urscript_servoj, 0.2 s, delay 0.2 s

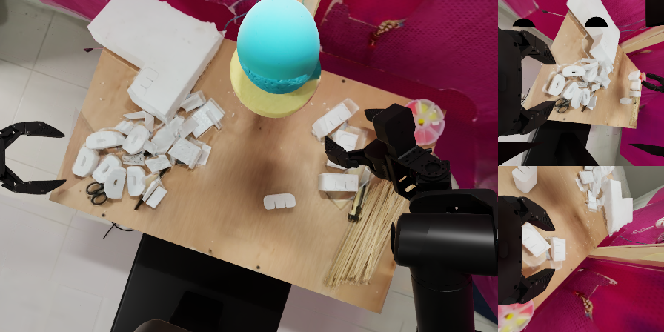R joints -14 -39 18 -118 -7 66 47, 483 -179 72, 35 46 -81, 80 -60 0, 98. L joints 52 41 42 -114 4 2 -75, 215 388 56, 23 -55 -81, -93 -37 -1, 94. Camera 309 -18 749, 3 2 -100, 32 -95 0
servoj([-0.2423, -0.6881, 0.3193, -2.0600, -0.1300, 1.1549, 0.8157]) # right
rq_move(24) # right
servoj([0.9038, 0.7100, 0.7247, -1.9839, 0.0774, 0.0315, -1.3131]) # left
rq_move(32) # left

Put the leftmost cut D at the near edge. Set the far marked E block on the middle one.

servoj([-0.2837, -0.6847, 0.3592, -2.0167, -0.1251, 1.1364, 0.8332]) # right
servoj([0.9196, 0.7194, 0.7239, -1.9736, 0.0627, 0.0041, -1.3259]) # left
